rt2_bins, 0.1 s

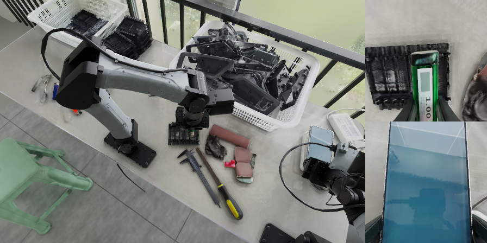R 260 -272 63, 60 14 -79, 21 -98 -2, 76. L 164 146 77, 14 10 -99, 50 -86 -2, 19. Camera -114 2 695, 39 26 -88, 54 -84 -1

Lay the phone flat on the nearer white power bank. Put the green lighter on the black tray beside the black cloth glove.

0 128 128 128 128 128 128 162 128 128 126 128 129 129 255
